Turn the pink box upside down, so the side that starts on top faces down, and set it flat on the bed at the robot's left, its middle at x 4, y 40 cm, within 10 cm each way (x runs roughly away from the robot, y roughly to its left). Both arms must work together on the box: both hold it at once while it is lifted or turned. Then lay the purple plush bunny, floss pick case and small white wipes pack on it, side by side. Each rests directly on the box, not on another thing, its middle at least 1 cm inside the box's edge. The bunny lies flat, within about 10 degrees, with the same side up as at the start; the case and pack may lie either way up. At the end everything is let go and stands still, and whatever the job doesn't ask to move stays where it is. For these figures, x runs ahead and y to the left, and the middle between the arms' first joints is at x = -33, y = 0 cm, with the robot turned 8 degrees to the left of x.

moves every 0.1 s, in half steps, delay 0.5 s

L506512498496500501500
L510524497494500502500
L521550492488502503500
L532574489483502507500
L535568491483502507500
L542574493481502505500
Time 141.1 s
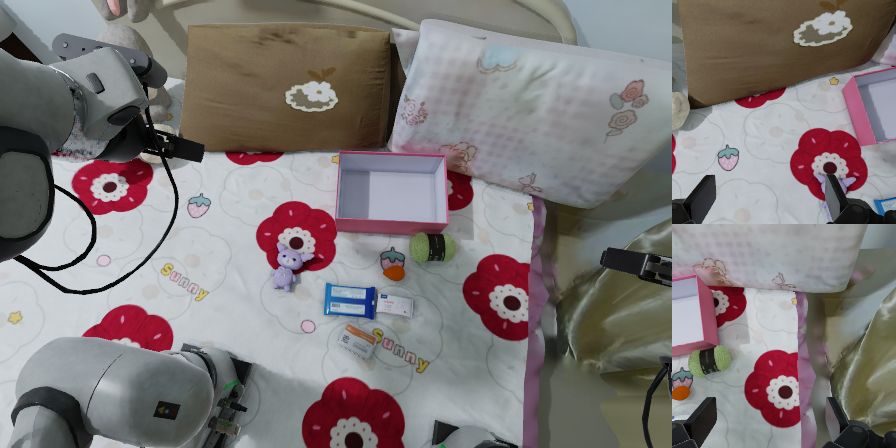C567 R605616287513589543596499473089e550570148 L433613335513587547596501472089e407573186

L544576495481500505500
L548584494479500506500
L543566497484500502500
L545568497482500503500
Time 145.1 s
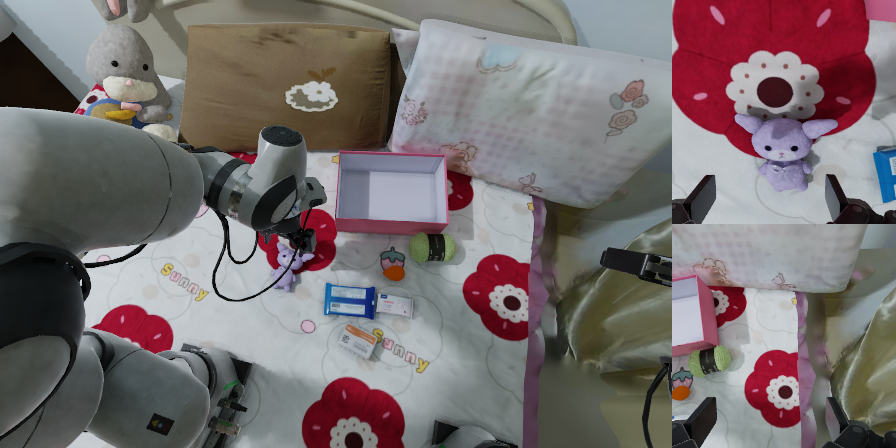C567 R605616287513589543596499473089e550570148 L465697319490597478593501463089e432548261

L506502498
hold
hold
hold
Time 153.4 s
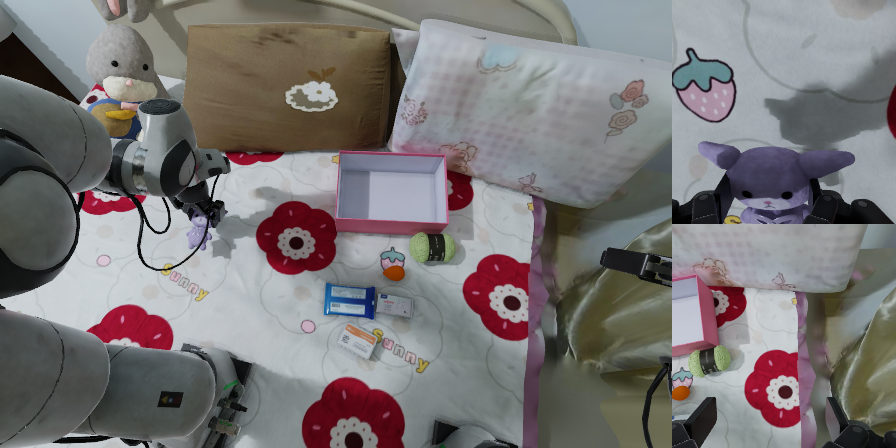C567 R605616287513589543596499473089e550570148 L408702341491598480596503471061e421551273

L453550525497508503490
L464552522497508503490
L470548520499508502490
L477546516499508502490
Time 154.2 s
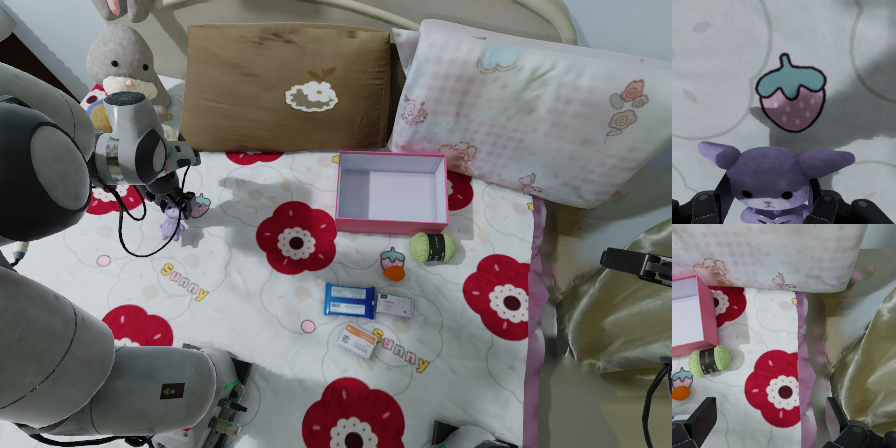C567 R605616287513589543596499473089e550570148 L388706348490597479596505473061e418555283

L490536511500506500490
L490534511500506500490
L492532510500506500490
L492528510500506500490
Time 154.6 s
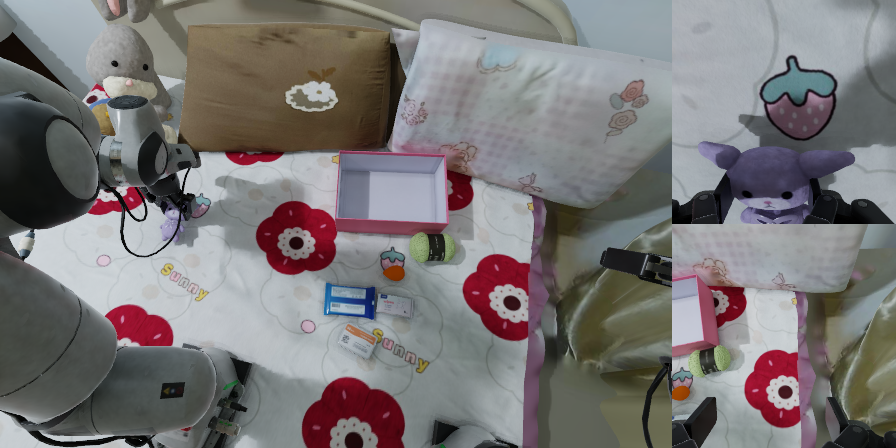C567 R605616287513589543596499473089e550570148 L387709348489597478596505473061e417557286

L494526510502506499490
L495524512502506499490
L494524510
L496522507
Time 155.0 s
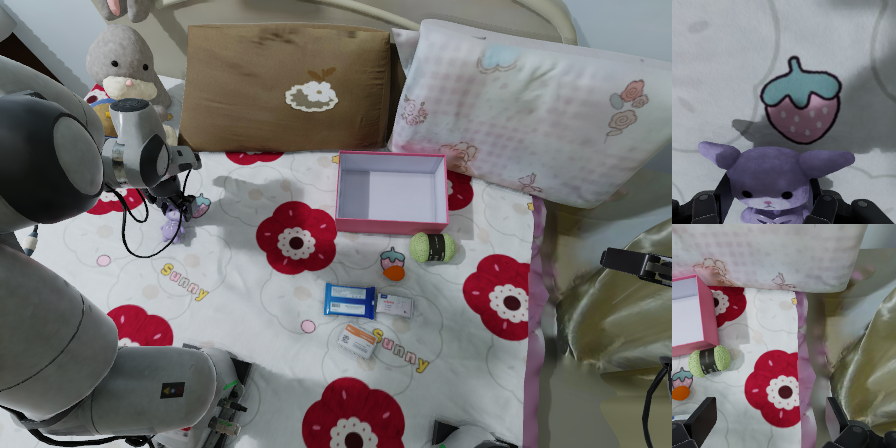C567 R605616287513589543596499473089e550570148 L386711348489597478596505473061e417558287

L495516505
L497508505
hold
L501496502
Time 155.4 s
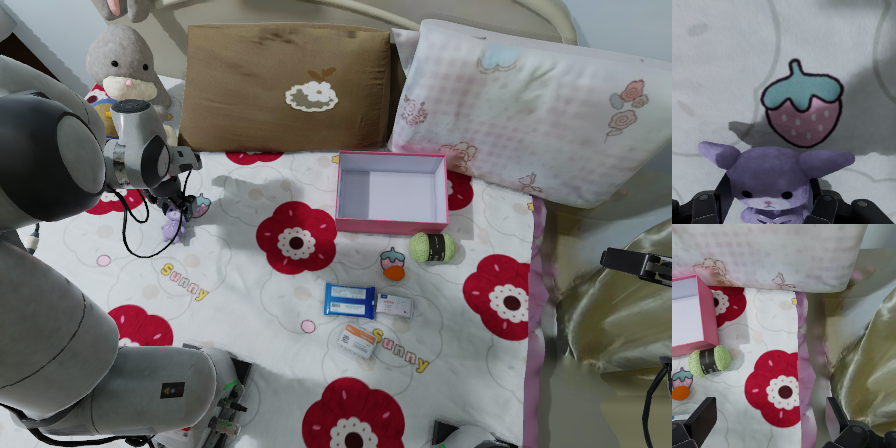C567 R605616287513589543596499473089e550570148 L386712349489597479596505472061e417558288

L502496499
L501496498
L501496498
L503496497
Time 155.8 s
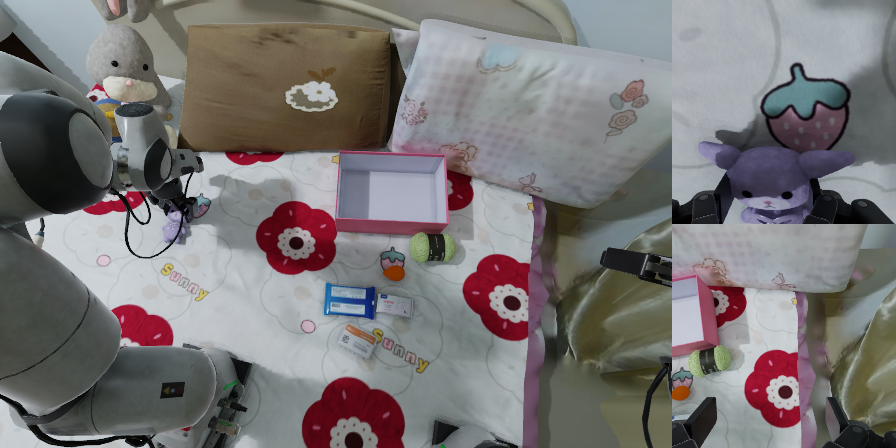C567 R605616287513589543596499473089e550570148 L385715350488597479595505470061e417560291

L503496497
L503496497
L501496498
L501496498
L501496498500500500518
L501496498500500500518
L501496498500500500518
L501496498500500500514
L501488498
L501478498
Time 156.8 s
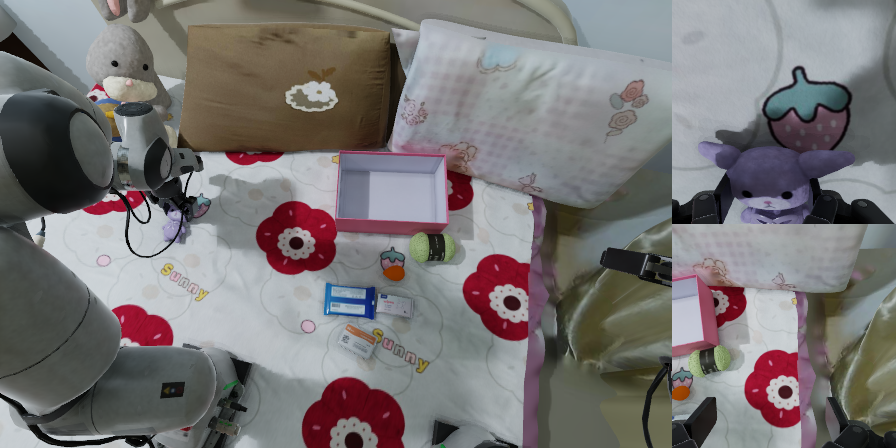C567 R605616287513589543596499473089e550570148 L385715350488597479595505470061e417560291

L507456496
L511436493
L527418491
L539408492
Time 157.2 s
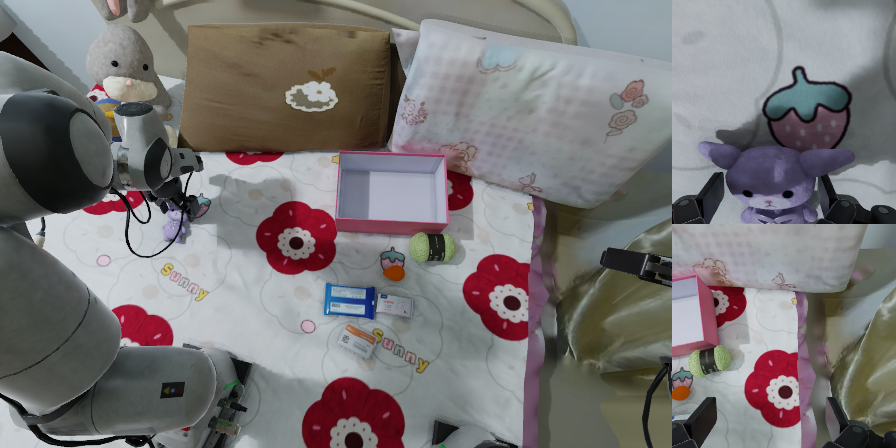C567 R605616287513589543596499473089e550570148 L385715350488597479595505470079e417560291

L543418489
L559428487502498501500
L570438484
L578446482504494501500
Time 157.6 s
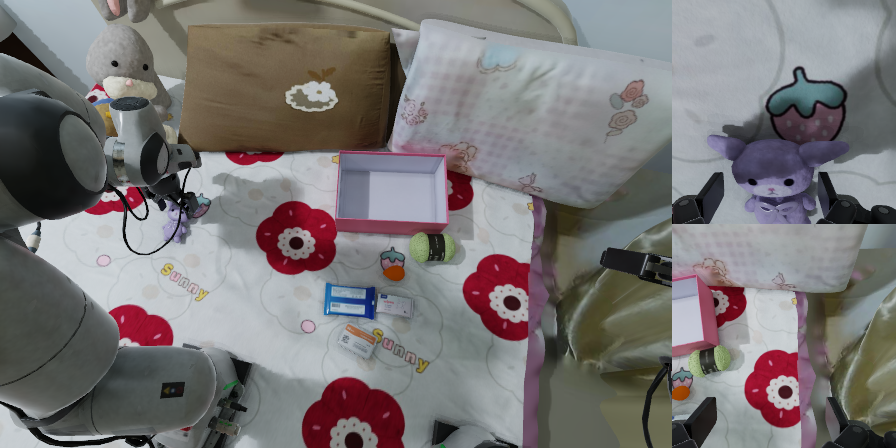C567 R605616287513589543596499473089e550570148 L386709351489597479596505471079e417557286

R495504505 L589454483506494500496
R493510512 L595460483508492498500
R488514518 L599464484508490498500
R480526532498498501493 L601466484508490498500
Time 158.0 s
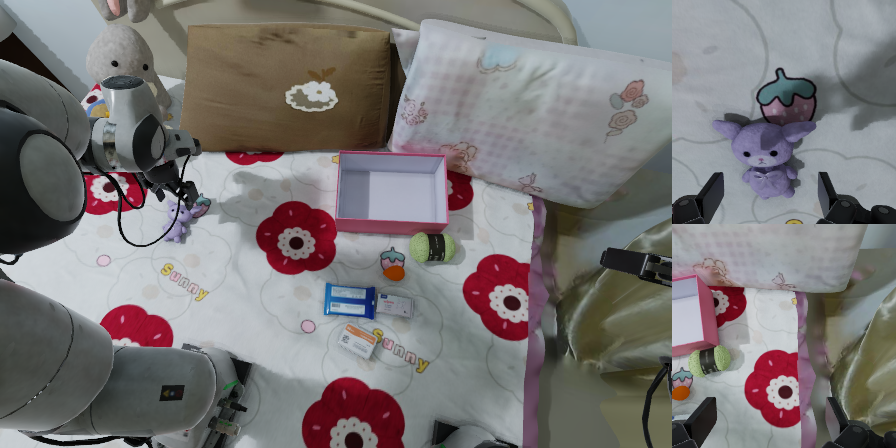C567 R605616287513589543596499473089e550570148 L392697351490597480595504470079e419553277

R471536547498496501493 L601468484510490497500
R463544557498496501494 L602468486510490497500
R467534548 L573476485508490500500
R462540553499496504500 L571476487508490500500
